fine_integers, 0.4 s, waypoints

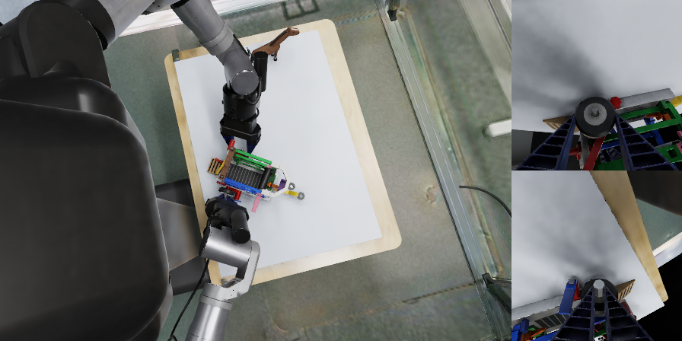R 142 49 36, -5 43 -90, -80 53 29, 13. L 220 176 34, -12 -49 -86, 82 -54 19, 52. Camera 211 -50 995, 4 16 -99, 97 -24 0
14156,4898,3559,-13186,26125,6215,1343,21960,17593,3360,24111,12171,-4782,5154

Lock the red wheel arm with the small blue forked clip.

14221,5046,3652,-13162,26096,6243,0,20961,16287,3647,24023,12043,-5071,1115
